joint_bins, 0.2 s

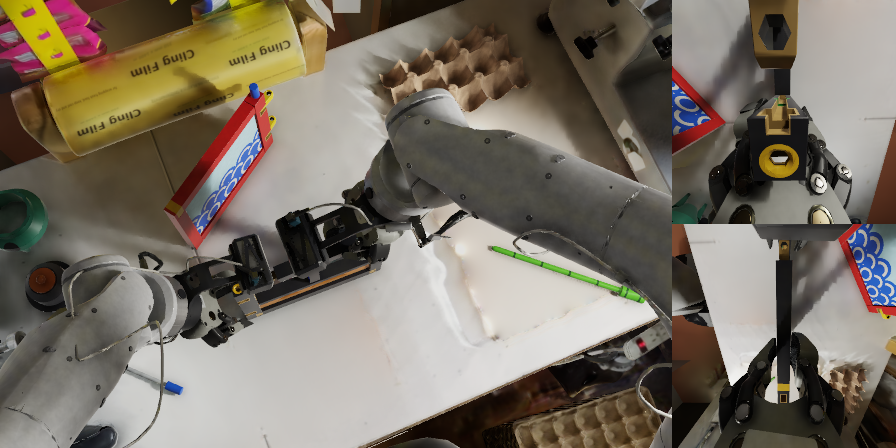R joints 65 -70 -62 -92 24 -52 31, 430 -108 176, 1 38 -93, 100 -2 0, 19. L joints 131 77 -115 -91 -6 -40 0, 433 51 69, -1 -49 -87, -100 3 0, 39. Camera 200 2 1063, 28 -12 -95, -39 -92 0

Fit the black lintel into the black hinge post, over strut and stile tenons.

128 128 128 128 128 128 128 10 129 127 128 128 129 129 129 9
